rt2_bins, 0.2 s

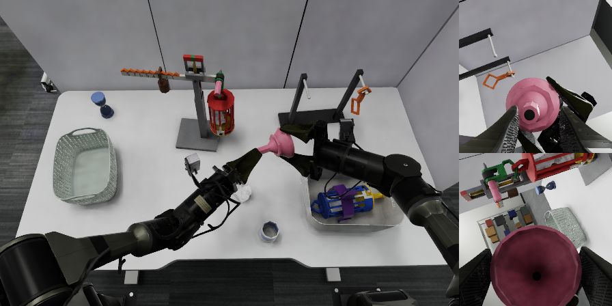R 322 -115 280, 50 81 -30, -37 -11 -92, 70. L 287 -38 286, 66 -74 13, -33 -13 93, 33. Camera -1 11 857, 46 0 -89, -1 -100 0

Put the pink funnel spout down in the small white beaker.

0 128 128 128 128 128 128 180 126 139 131 152 123 132 167
